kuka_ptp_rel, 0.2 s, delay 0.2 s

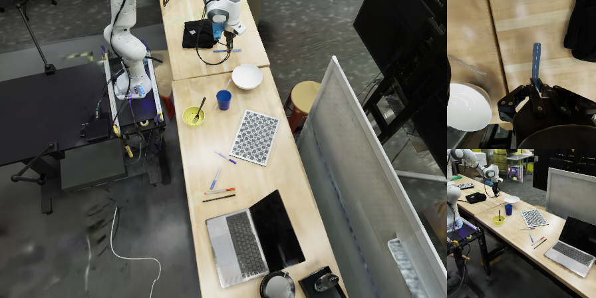R joints 33 18 -32 -121 14 133 3, -21 560 70, -2 -7 -100, -98 20 0, 15. Camera 1258 150 1371, -44 13 -89, 28 96 0

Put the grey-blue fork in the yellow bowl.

PTP_REL {A1 -0.52, A2 -3.46, A3 -1.97, A4 -1.49, A5 -1.60, A6 -2.41, A7 4.85}
GRIP(0.1)
